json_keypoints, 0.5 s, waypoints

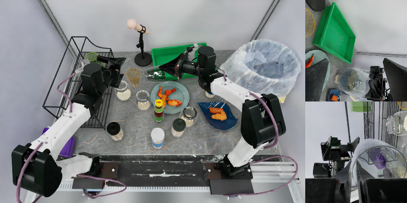R 400 -11 273, 46 88 -16, -8 -13 -99, 6. L 393 174 280, 95 -18 -26, 21 -26 94, 87. Camera -115 15 860, 50 3 -87, 1 -100 -3
{"right": {"points": [344.9, -116.2, 291.4, 400.5, -9.3, 285.6, 398.5, -12.8, 260.0]}, "left": {"points": [279.1, 195.0, 311.4, 404.2, 159.4, 330.6, 381.6, 187.9, 229.5]}}

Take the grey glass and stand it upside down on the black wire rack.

{"right": {"points": [336.3, -120.0, 313.5, 388.4, -11.5, 316.0, 388.5, -12.9, 296.0]}, "left": {"points": [262.3, 172.6, 278.6, 375.5, 125.9, 326.6, 372.1, 131.2, 219.1]}}
